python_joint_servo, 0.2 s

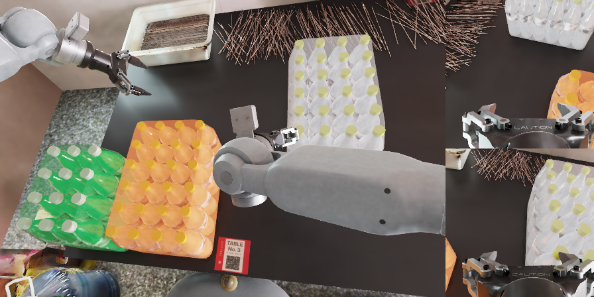R joints 15 41 -75 117 110 -7 70, 505 -173 250, 65 -11 -75, 3 -98 17, 101. L joints 141 50 -91 -63 -61 15 48, 649 184 311, 22 -50 -84, -95 -31 -7, 101. Camera 154 -211 858, 43 23 -87, 11 -97 -21
right.servo_j([0.266, 0.712, -1.313, 2.045, 1.913, -0.116, 1.223])
right.gripper.move(0.101)
left.servo_j([2.469, 0.867, -1.585, -1.104, -1.057, 0.268, 0.840])
left.gripper.move(0.101)

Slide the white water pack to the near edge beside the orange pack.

right.servo_j([0.268, 0.681, -1.354, 2.018, 1.830, -0.138, 1.205])
left.servo_j([2.499, 0.866, -1.619, -1.095, -1.142, 0.321, 0.809])
